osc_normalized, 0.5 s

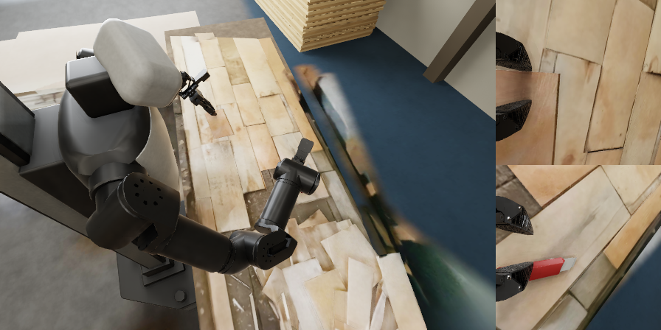R 549 -33 52, 42 35 -84, 63 -78 -1, 39. L 332 492 15, 55 -15 -82, -2 -99 17, 40. Camera 145 -460 970, 20 50 -84, 93 -37 0

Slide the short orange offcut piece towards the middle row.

[-0.591, 0.546, -0.026, 0.122, 0.028, -0.405, 0.15, 0.003, 0.000, 0.000, 0.001, -0.006, 0.000, 0.14]
